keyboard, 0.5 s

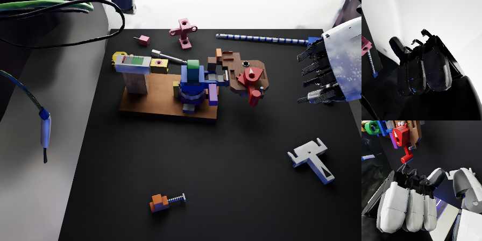R 213 368 294, -2 99 -17, 99 5 16, 14, tips 40 92 66, 43 52 70, 23 74 4, 38 72 -9, 49 71 -26. L -92 335 519, 37 93 7, 41 -24 88, 45, tips 33 -108 76, 34 -37 78, 17 -76 7, 31 -76 -4, 42 -80 -24. Camera 463, -2 83 56, 100 3 0

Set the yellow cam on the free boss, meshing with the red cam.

R> z5 L> a25 f33 s28 k5 e7 j4 z7
